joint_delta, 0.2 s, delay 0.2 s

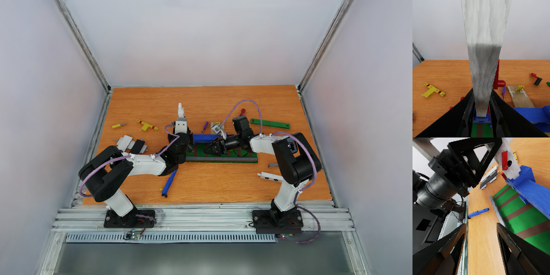R joints 24 101 48 7 -64 5, 273 -14 115, -10 95 -31, 68 -16 -71, 50. L joints -46 93 37 39 -44 -12, 366 93 160, 98 -2 -22, -2 -100 1, 20. Camera -173 -9 944, 52 0 -85, 0 -100 0

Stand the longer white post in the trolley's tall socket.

R500500500500500500501 L498516501502498499488
